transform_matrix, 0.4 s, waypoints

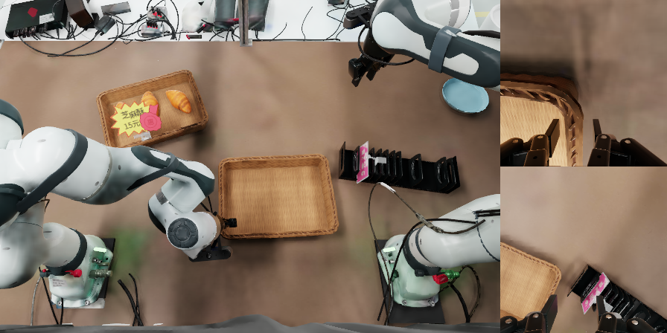R 431 -339 380, 0 0 -100, 46 -89 0, 45. L 98 80 57, 32 -16 -93, -5 98 -18, 41. Camera -180 -18 1075, 43 0 -90, 0 -100 0
right matrix: 0.890 0.455 -0.004 0.431 0.455 -0.890 0.002 -0.339 -0.002 -0.004 -1.000 0.380; gripper: 0.045
left matrix: -0.945 -0.055 0.322 0.098 -0.110 0.982 -0.156 0.080 -0.307 -0.183 -0.934 0.057; gripper: 0.041

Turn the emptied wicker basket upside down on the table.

right matrix: 0.891 0.454 -0.001 0.431 0.454 -0.891 0.001 -0.339 -0.001 -0.001 -1.000 0.381
left matrix: -0.945 -0.059 0.321 0.103 -0.117 0.980 -0.164 0.076 -0.304 -0.192 -0.933 0.044
